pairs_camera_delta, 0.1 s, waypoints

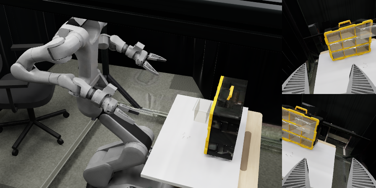R -30 120 1675, 88 47 -1, -16 28 -95, 119. L 126 -168 2072, 88 47 -3, -39 71 -58, 119. Base. Camera 1340, 0 -83 -56

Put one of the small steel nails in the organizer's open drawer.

R: position x=+0 y=+0 z=+0 | L: position x=+0 y=+0 z=+0 | base forward=+9 left=+5 turn_left=+0.4
